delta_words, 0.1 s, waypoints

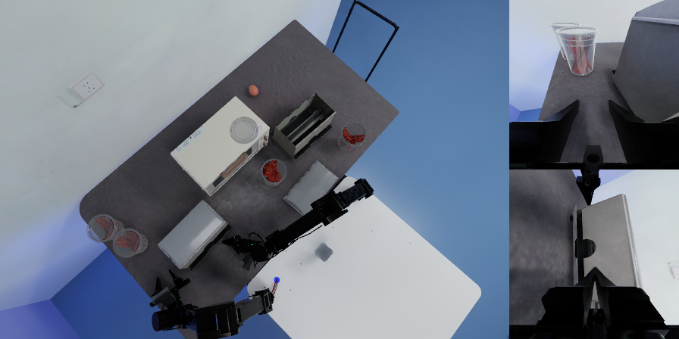R -120 1229 36, -95 28 16, -22 -93 29, 0. L -362 1267 -96, -48 42 77, 84 -2 54, 53. Camera 1314, 0 96 26, 100 0 0

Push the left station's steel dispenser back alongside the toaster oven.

R right 0 tipnear 1 L right 48 up 7 near 15 tipnear 1 cw 1 close 20
